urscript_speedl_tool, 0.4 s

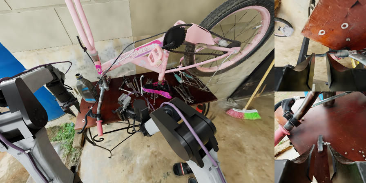R -156 523 352, -87 11 47, 48 2 88, 26. L -374 470 318, -2 100 -2, 71 3 70, 24. Camera 558, -5 72 70, 100 7 0

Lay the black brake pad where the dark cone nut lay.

speedl(in_tool([0.001, 0.001, 0.000, 0.00, 0.01, 0.00]), a=5) # right
rq_move(178) # right
speedl(in_tool([0.001, -0.001, 0.000, 0.01, 0.00, 0.00]), a=5) # left
rq_move(181) # left
